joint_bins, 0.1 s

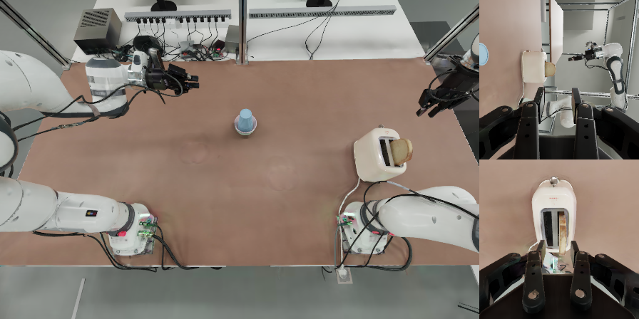R joints 14 -26 -29 -130 -13 92 -2, 344 -661 344, -25 2 -97, -9 -100 0, 36. L joints -6 -1 -5 -133 -92 103 43, 476 191 369, 1 -99 -12, 1 -12 99, 29. Camera -52 19 932, 35 1 -94, 0 -100 -1

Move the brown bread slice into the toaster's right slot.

done
